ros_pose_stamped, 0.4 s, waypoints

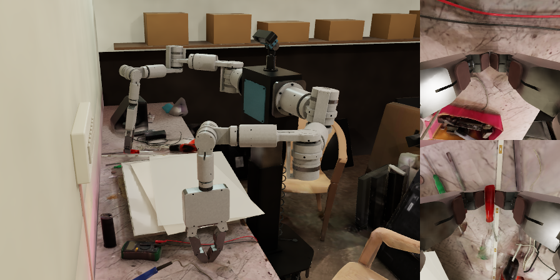R 629 -486 40, 15 -6 -99, -36 -93 0, 22. L 553 562 4, -1 0 -100, -99 14 1, 15. Base. Camera 976 1634 876, -35 -87 -34, -93 38 0
right_pose: {position: {x: 0.6289, y: -0.4858, z: 0.0402}, orientation: {x: 0.979, y: -0.183, z: 0.082, w: 0.017}}
right_gripper: {position: 0.0222}
left_pose: {position: {x: 0.5527, y: 0.5621, z: 0.0041}, orientation: {x: 0.656, y: -0.754, z: -0.001, w: 0.002}}
left_gripper: {position: 0.0151}
base: {forward: 0.0000, left: 0.0000, turn_left: 0.000}

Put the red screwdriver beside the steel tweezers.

right_pose: {position: {x: 0.6514, y: -0.4827, z: 0.0384}, orientation: {x: 0.983, y: -0.160, z: 0.087, w: 0.016}}
right_gripper: {position: 0.0216}
left_pose: {position: {x: 0.5526, y: 0.5621, z: 0.0041}, orientation: {x: 0.657, y: -0.754, z: -0.002, w: 0.002}}
left_gripper: {position: 0.0152}
